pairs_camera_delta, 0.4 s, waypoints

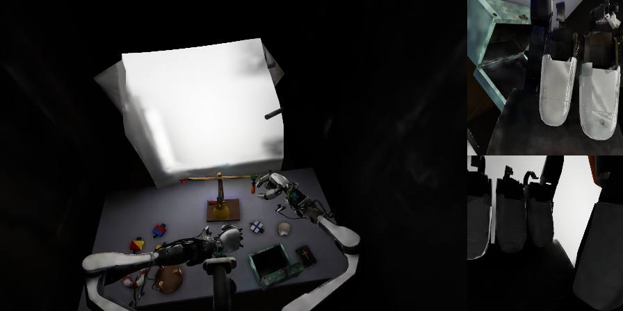R 121 166 1168, -100 7 5, 2 74 -67, 38, tips 43 98 67, 46 36 74, 27 72 3, 40 72 -13, 54 69 -27. L -38 353 1072, -8 36 93, 95 -25 18, 53, tips 29 -101 69, 26 -23 72, 28 -67 7, 43 -64 -4, 59 -60 -15. Camera 1175, -3 -65 -76

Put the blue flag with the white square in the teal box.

R: position x=+0 y=+0 z=+0 grip=+6 thumb thumb_x=+0 thumb_y=-1 thumb_z=+0 index index_x=+0 index_y=+1 index_z=+0 | L: position x=+126 y=+55 z=-12 rotation rx=-25.7 ry=-5.5 rz=+0.3 grip=-19 thumb thumb_x=+0 thumb_y=+0 thumb_z=+0
